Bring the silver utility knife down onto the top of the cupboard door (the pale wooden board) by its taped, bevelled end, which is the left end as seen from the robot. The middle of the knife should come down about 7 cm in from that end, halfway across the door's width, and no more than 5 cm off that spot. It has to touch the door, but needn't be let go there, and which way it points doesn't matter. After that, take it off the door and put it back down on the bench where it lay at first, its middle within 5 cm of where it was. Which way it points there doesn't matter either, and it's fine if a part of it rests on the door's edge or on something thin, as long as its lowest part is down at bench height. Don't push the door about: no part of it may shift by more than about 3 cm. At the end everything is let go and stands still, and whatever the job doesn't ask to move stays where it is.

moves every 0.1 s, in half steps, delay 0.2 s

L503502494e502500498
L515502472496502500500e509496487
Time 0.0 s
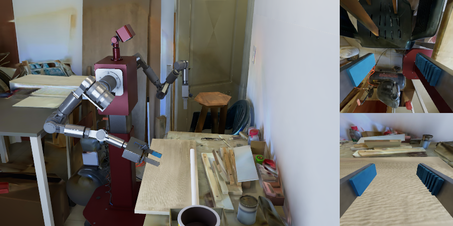C520 R483684584592539490490499401075e350646603 L523681775502600498492498400074e485652795

L529508447494502501500e514490476
L540514421492502501500e521486468
L546518403492502499500e524482459
L550520388492504499500e527478451
L553522378492504497500e528472445
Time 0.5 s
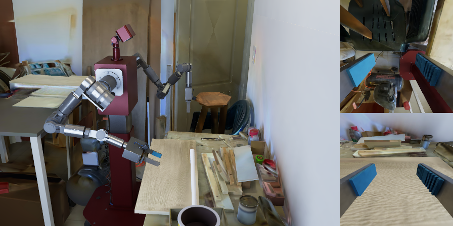C520 R483684584592539490490499401075e350646603 L530685763501600494492494400074e488650790

L555524372493502495500e528466441
L553526374497504492500e527462437
L554522380501504490500e525458433
L553520390503502486500e521456433
L552516400502502484500e516456440
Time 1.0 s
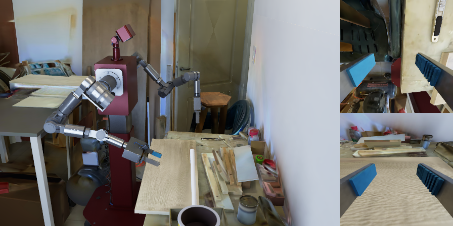C520 R483684584592539490490499401075e350646603 L544693731505599490489491401074e495642776

L549512414502502482500e512456442
L549504428504502481500e509458449
L544500443504504483500e505462453
L540494456502502484500e502468464
L529492471503502488500e501478476
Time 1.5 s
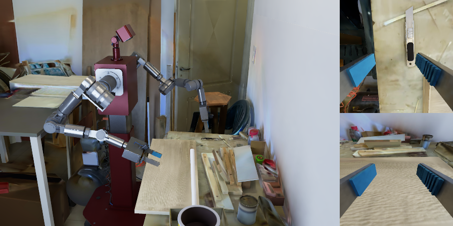C520 R483684584592539490490499401075e350646603 L557698710521598494487496401074e498632761

L516492482501502492500e500484484
L507494489e501492494
L502496496
L500494496
L500494496
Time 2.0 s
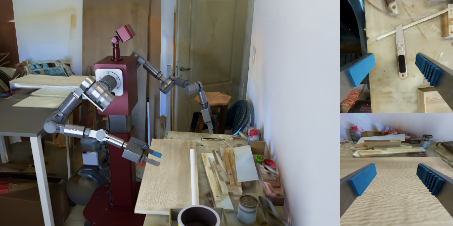C520 R483684584592539490490499401075e350646603 L562698704529596495486499401074e499628756

L500494496
L500496496
hold
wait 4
L493506495500496502473
L489512487498492504473
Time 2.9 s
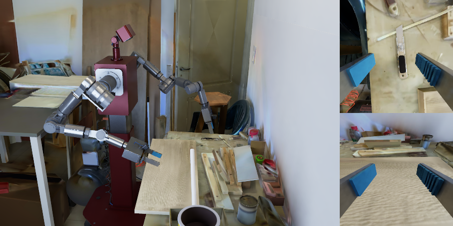C520 R483684584592539490490499401075e350646603 L563697704529596495486499401074e499628756

L490518483498492502490
L492522485498494500500
L493524487498494502500
L495518492
L499518494
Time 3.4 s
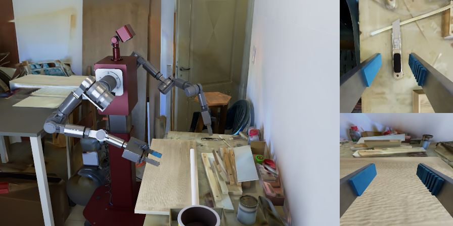C520 R483684584592539490490499401075e350646603 L561701701527596495492497400049e497628752

L506524497500498500500
L506524497
L504518498
L504516498
L502510500500498500460
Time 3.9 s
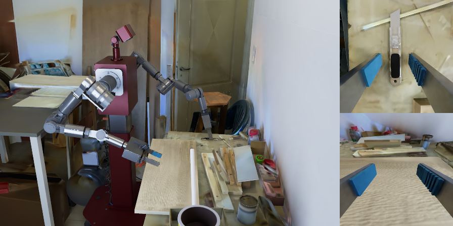C520 R483684584592539490490499401075e350646603 L561707700526596495494497400049e496628749

L502502498500498500460
L500500500500500500473
L500500500500500500478
L500500500500500500478
L500500500500500500478
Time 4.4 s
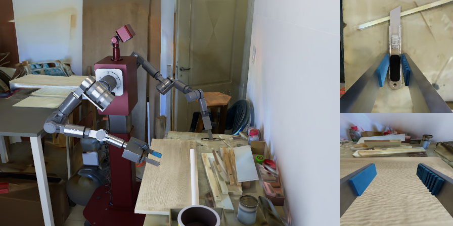C520 R483684584592539490490499401075e350646603 L561708699526596495495497400023e495627747

L500478500
L500454500
L485444494
L470442487
L481468492
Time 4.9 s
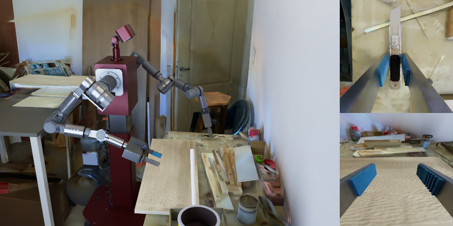C520 R483684584592539490490499401075e350646603 L561702699527596496494497400023e496626748

L496492498
hold
hold
hold
L487500495
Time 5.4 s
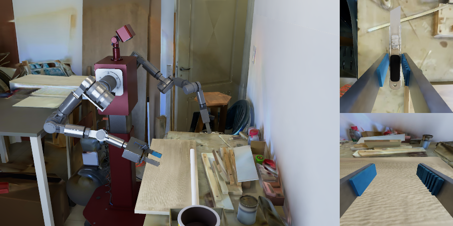C520 R483684584592539490490499401075e350646603 L557696697526596495494496400023e497627750

L477500492
L473502491
L485500496
L485500496500502500490
L477500492498504502490
L473502491e488526499
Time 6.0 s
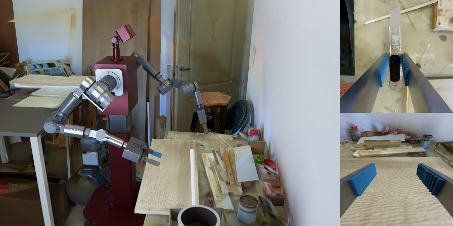C520 R483684584592539490490499401075e350646603 L553696696526596495494496400023e496630751

L473500491498504500490e488526497
L473502491
L473502489498504502490
L473502491498506502490
L475500491
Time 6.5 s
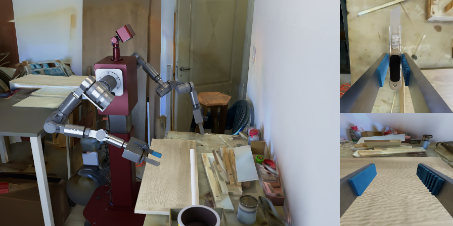C520 R483684584592539490490499401075e350646603 L546696693525596493491495401023e494635752

L473500491498504502490
L473500489
L473500491498504500490
L473502491498506500490
L475502491498506502490e485520494
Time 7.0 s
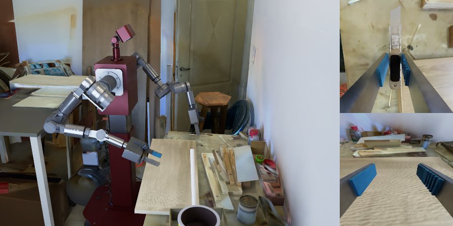C520 R483684584592539490490499401075e350646603 L539696691524597490487493401023e493638753

L475500491e485520492
L473500489498504502490
L473500489
L473500491498504500490
L473502491498506502490
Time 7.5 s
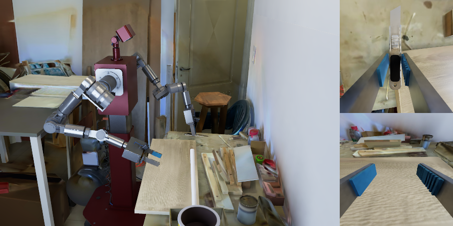C520 R483684584592539490490499401075e350646603 L532696689522597488483492402023e490642752

L473502491
L473500491498504500490
L473500489498504500490
L473500489498504502490
L473500491498506502490
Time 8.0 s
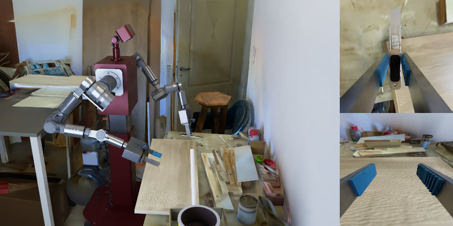C520 R483684584592539490490499401075e350646603 L525696686520597485479490403023e488645752

L473502491e481518492
L473502491498504502490e481520490
L473502489496504502490
L475500491498504500490
L475502491498506500490
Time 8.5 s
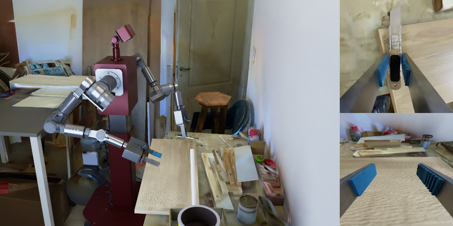C520 R483684584592539490490499401075e350646603 L518697683518597483476488404023e485648751

L473504489498506502490
L473504489498504502490
L473504491498504502490
L475504491498506502490
L477504492
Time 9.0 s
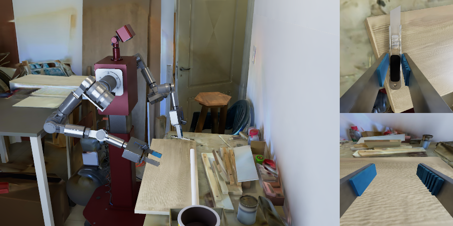C520 R483684584592539490490499401075e350646603 L511697681516597481472486405023e482651750

L483502494498502500490e483514494
L485504494498504500490e481514494
L485506494498504502490
L485506496498504502490
L485504496498504500490
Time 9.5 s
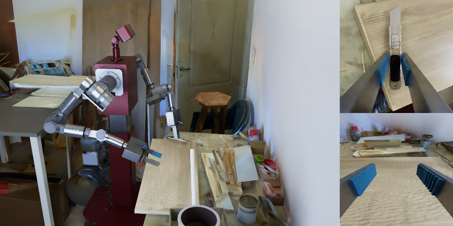C520 R483684584592539490490499401075e350646603 L506699679515597479468484406023e479653749

L485504496498504500490
L487504495
L491504495498502502490
L491502495
L492502497498504500490e487508495
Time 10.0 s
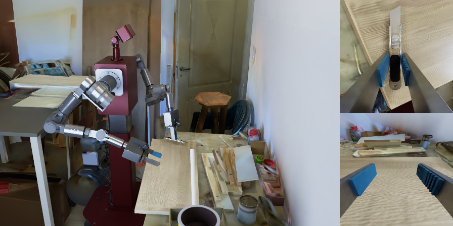C520 R483684584592539490490499401075e350646603 L502699677513596477466482408023e478655749

L494502499e487508495
L496502498
L496502496
L494502497
L494502499
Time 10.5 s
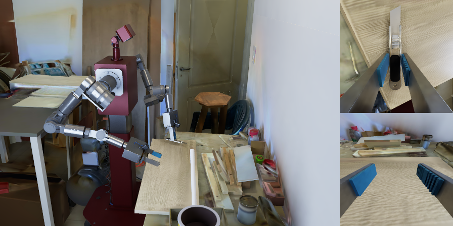C520 R483684584592539490490499401075e350646603 L501700677512596475464481409023e476656749

L496504498
L496502498
L496502498
L496502498
L496502498
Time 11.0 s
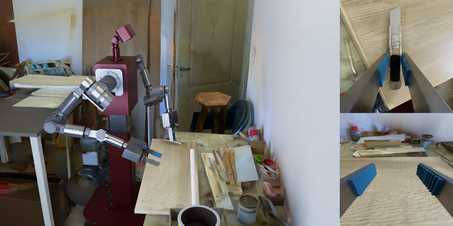C520 R483684584592539490490499401075e350646603 L500701677512596476464481409023e475657749

L496502498
L496502498
L496502498e487506493
L496502498e487506493
L496502498500502502490
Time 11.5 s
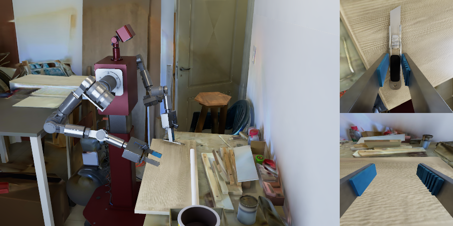C520 R483684584592539490490499401075e350646603 L499701676512596476464482409023e475657749

hold
hold
hold
hold
hold
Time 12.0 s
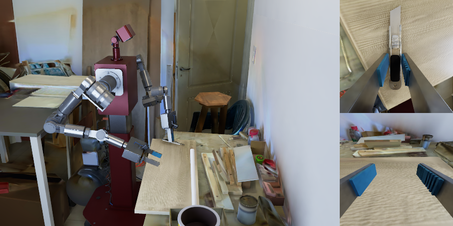C520 R483684584592539490490499401075e350646603 L498702676511596475463481409023e473658748

L498502500
L500504498
L500506500
L500506500
L500504500
hold
L498504500
L500506500
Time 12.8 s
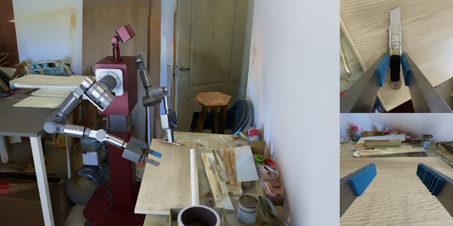C520 R483684584592539490490499401075e350646603 L498702675511596475463481409023e473658748

L500506500
L500500500
L500500500
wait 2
L517472506
L534444513
L525462509
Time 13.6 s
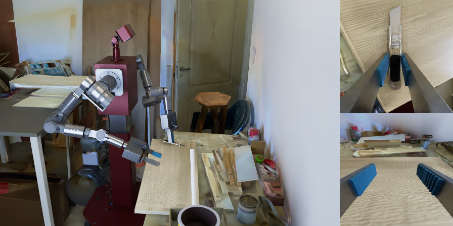C520 R483684584592539490490499401075e350646603 L498702676511596475463481409023e473658748

L506490501
hold
hold
L513500505
L523500508
L527498509
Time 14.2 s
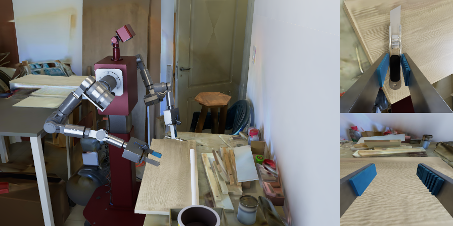C520 R483684584592539490490499401075e350646603 L502696677511596475463481409023e477655748

L517498506
L517500506
L523500508502496498490
L527498507e521486512
L527500509502496500490e522486514
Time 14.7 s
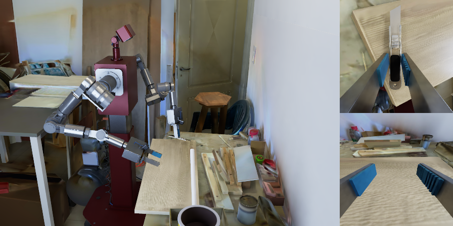C520 R483684584592539490490499401075e350646603 L507696679511596476463481409023e479654749

L527500511502496498490
L527500509502496498490
L527500509502496500490
L527498509502496500490
L527498509500494498490
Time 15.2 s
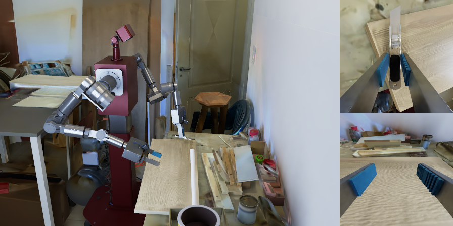C520 R483684584592539490490499401075e350646603 L515697682513597478467484407023e483651751

L527500511
L527502511502496498490e517486510
L527500509504496498490e519482508
L525498509502496498490
L527498509502496498490
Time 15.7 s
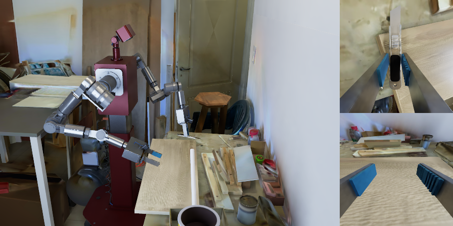C520 R483684584592539490490499401075e350646603 L522697685516597480470485406023e485648752

L527500509502496500490
L527500509502494500490
L527500509
L527498509502496498490
L527498509
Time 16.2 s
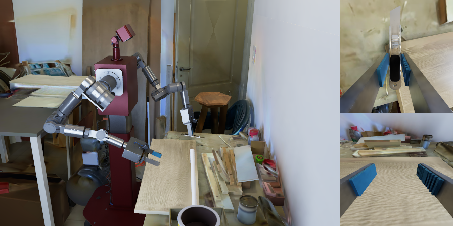C520 R483684584592539490490499401075e350646603 L529697687517597483474488404023e488645753

L527500509502496498490
L527500509502494498490
L527500509e515482508
L527498511500496498490e517480510
L527498511502494498490
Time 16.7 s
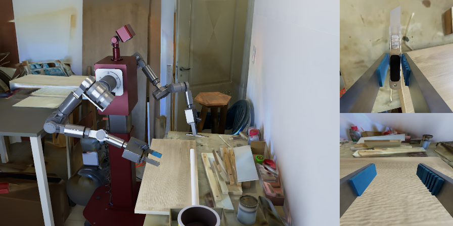C520 R483684584592539490490499401075e350646603 L536697690519597485477489403023e490643753

L527500509
L527500509502496498490
L525500509502494498490
L525502509
L527502509502496498490
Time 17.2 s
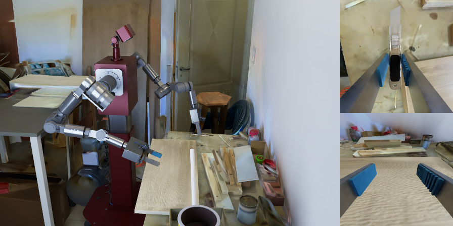C520 R483684584592539490490499401075e350646603 L543697693521597487481491402023e493639754

L527504509502494498490
L527504509502494498490
L527502509502494498490
L523502508
L515500504502498500490e508482501
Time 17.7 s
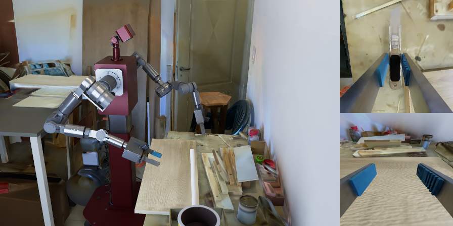C520 R483684584592539490490499401075e350646603 L550698696523597490486493401023e494636753

L515502504502496500490e508482499
L517504504502496498490
L515506506502496498490
L515504504
L512504503502496498490
